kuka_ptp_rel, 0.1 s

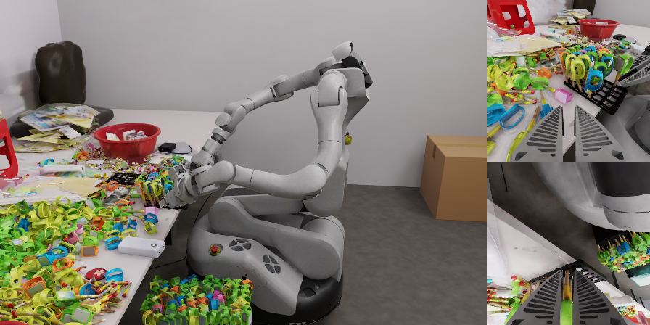R joints -17 -36 -91 -93 -111 32 -2, 319 108 37, 34 62 -71, -88 48 0, 18. L joints 93 38 -18 -102 -13 36 -53, 307 333 73, 67 -48 -56, -57 -82 1, 21. Base. Camera -430 1804 829, 27 -90 -34, -96 -28 0

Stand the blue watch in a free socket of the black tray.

R: PTP_REL {A1 -0.63, A2 -1.17, A3 2.50, A4 0.75, A5 6.64, A6 1.90, A7 0.41}
R: GRIP(19.8)
L: PTP_REL {A1 -4.17, A2 -0.34, A3 2.61, A4 -2.39, A5 1.06, A6 10.13, A7 4.75}
